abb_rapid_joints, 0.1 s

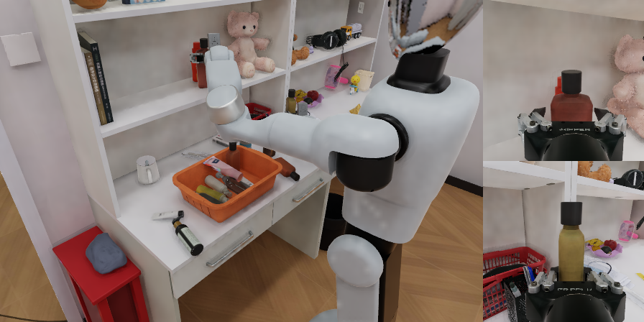R joints -43 43 -8 82 61 5 61, 627 -574 168, 69 -70 -19, -71 -70 1, 38. L joints -16 -90 43 -42 -74 19 -9, 846 -214 474, 81 -56 -18, -57 -82 -1, 88. Camera -159 778 835, 54 -66 -53, -78 -63 0
T_ROB_R: MoveAbsJ [-43.3,43.1,-8.0,81.5,60.6,4.9,61.0], vmax, fine, tool0;
T_ROB_R: g_MoveTo 37.9;
T_ROB_L: MoveAbsJ [-16.5,-90.2,42.7,-42.5,-74.1,18.8,-8.9], vmax, fine, tool0;
T_ROB_L: g_MoveTo 88.1;

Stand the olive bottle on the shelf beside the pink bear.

T_ROB_R: MoveAbsJ [-44.2,41.0,-7.7,87.1,61.5,2.9,62.1], vmax, fine, tool0;
T_ROB_R: g_MoveTo 12.8;
T_ROB_L: MoveAbsJ [-16.0,-88.4,42.1,-46.5,-74.9,19.5,-11.0], vmax, fine, tool0;
T_ROB_L: g_MoveTo 94.4;
